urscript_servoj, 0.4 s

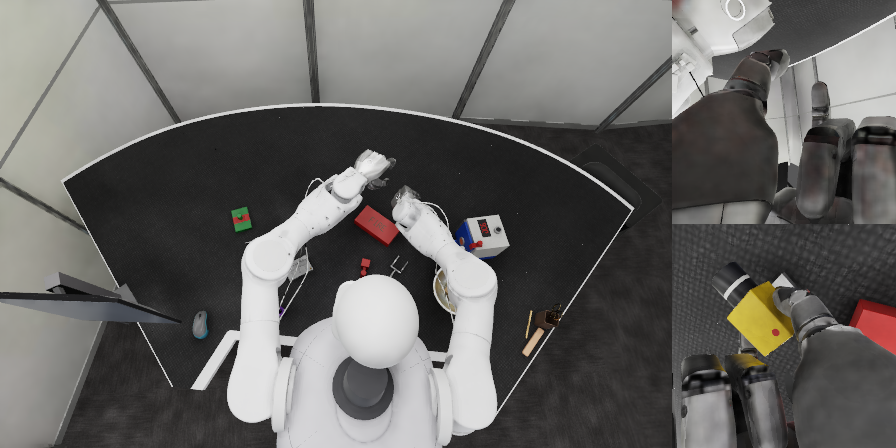R joints 87 -18 -18 47 -128 24 -3, 641 -198 68, 21 -57 -80, -94 -35 0, 32, tips -53 -76 197, -50 -118 197, -28 -79 95, -8 -80 88, 11 -86 81. L joints 98 -10 -17 48 -87 -13 -4, 667 -85 272, 36 -41 -84, 84 -25 48, 30, tips -49 79 191, -49 119 191, -26 85 90, -5 87 85, 13 92 75. Camera 33 53 1293, 40 2 -92, 6 -100 0
servoj([1.5137, -0.3114, -0.3148, 0.8120, -2.2321, 0.4116, -0.0609]) # right
rq_move(169) # right
set_thumb([-0.053, -0.076, 0.197]) # right
set_index([-0.050, -0.118, 0.197]) # right
set_middle([-0.028, -0.079, 0.095]) # right
set_ring([-0.008, -0.080, 0.088]) # right
set_little([0.011, -0.086, 0.081]) # right
servoj([1.7128, -0.1660, -0.2884, 0.8418, -1.5122, -0.2189, -0.0721]) # left
rq_move(175) # left
set_thumb([-0.049, 0.079, 0.191]) # left
set_index([-0.049, 0.119, 0.191]) # left
set_middle([-0.026, 0.085, 0.090]) # left
set_ring([-0.005, 0.087, 0.085]) # left
set_little([0.013, 0.092, 0.075]) # left

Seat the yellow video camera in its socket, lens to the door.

servoj([1.5239, -0.3179, -0.3129, 0.8280, -2.2323, 0.4248, -0.0598]) # right
rq_move(200) # right
rq_move(171) # left
set_thumb([-0.049, 0.080, 0.190]) # left
set_index([-0.048, 0.118, 0.191]) # left
